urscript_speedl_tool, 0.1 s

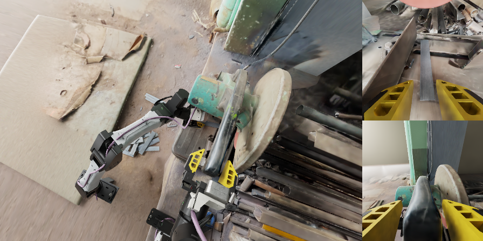R 80 388 -1, 42 -2 91, 91 1 -42, 62. L 104 740 182, 85 48 -19, -23 3 -97, 34. Camera 981, 0 97 24, 100 0 0

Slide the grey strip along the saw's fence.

speedl(in_tool([0.000, 0.000, 0.000, 0.00, 0.00, 0.00]), a=5) # right
rq_move(87) # right
speedl(in_tool([0.007, -0.003, -0.005, 0.01, 0.02, 0.01]), a=5) # left
rq_move(163) # left
